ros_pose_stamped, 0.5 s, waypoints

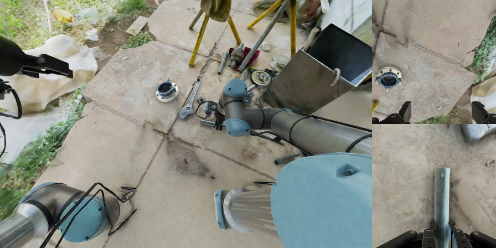R 383 -183 18, 0 0 -100, 97 -23 0, 22. L 375 359 407, 45 -1 -89, 2 100 0, 88. Camera 64 11 736, 41 -4 -91, -4 -100 2
right_pose: {position: {x: 0.3827, y: -0.1829, z: 0.0178}, orientation: {x: 0.785, y: 0.619, z: 0.001, w: 0.001}}
right_gripper: {position: 0.0216}
left_pose: {position: {x: 0.3752, y: 0.3589, z: 0.4074}, orientation: {x: 0.011, y: 0.972, z: -0.005, w: 0.234}}
left_gripper: {position: 0.0876}

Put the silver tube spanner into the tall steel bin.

right_pose: {position: {x: 0.3843, y: -0.2228, z: 0.1438}, orientation: {x: 0.737, y: 0.676, z: -0.001, w: 0.000}}
right_gripper: {position: 0.0000}
